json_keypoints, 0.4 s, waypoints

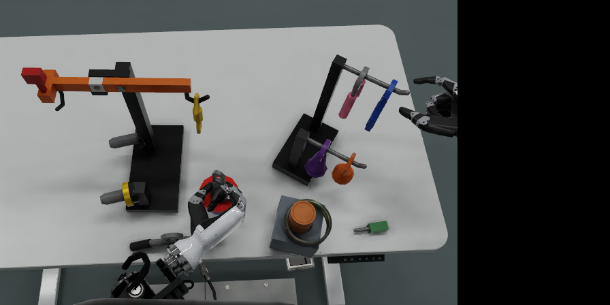R 471 -390 265, 57 79 21, 82 -58 -2, 62, tips -69 103 189, -73 183 203, -73 119 151, -92 124 140, -112 128 130. L 387 -50 121, 91 -1 -41, -1 -100 1, 24, tips 49 114 185, 52 176 195, 53 127 144, 74 131 135, 95 135 126. Camera 82 -48 894, 44 -3 -90, -7 -100 0
{"right": {"points": [403.2, -485.0, 239.4, 438.3, -366.1, 265.6, 504.7, -413.2, 263.9], "thumb": [-68.6, 102.7, 189.4], "index": [-73.0, 183.0, 203.4], "middle": [-72.6, 119.0, 151.0], "ring": [-92.1, 123.8, 140.1], "little": [-111.7, 128.4, 129.9]}, "left": {"points": [277.5, -49.1, 171.1, 386.7, -72.4, 121.7, 386.9, -28.0, 121.3], "thumb": [49.2, 114.5, 184.8], "index": [52.3, 175.7, 195.1], "middle": [53.1, 126.6, 143.5], "ring": [74.0, 130.9, 134.8], "little": [94.5, 134.5, 126.3]}}

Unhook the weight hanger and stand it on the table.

{"right": {"points": [403.1, -484.9, 239.3, 436.2, -364.5, 265.4, 506.8, -414.7, 263.7], "thumb": [-68.5, 103.2, 189.3], "index": [-73.2, 182.3, 203.5]}, "left": {"points": [280.1, -48.7, 152.1, 389.7, -59.5, 103.4, 389.7, -39.5, 103.2], "thumb": [49.2, 114.4, 184.8], "ring": [73.9, 130.9, 134.8]}}
